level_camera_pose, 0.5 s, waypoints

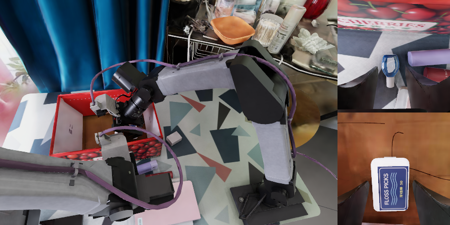R -96 542 345, -55 82 -16, -26 1 97, 64. L -84 533 177, -22 72 66, 94 -2 33, 41. Camera 569, 8 78 63, 100 -10 0
R476636336445582484474501597064 L479633294478572566594498533041

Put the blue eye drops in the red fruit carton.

R483605337443580482468499595065 L478637295477572566595501531040
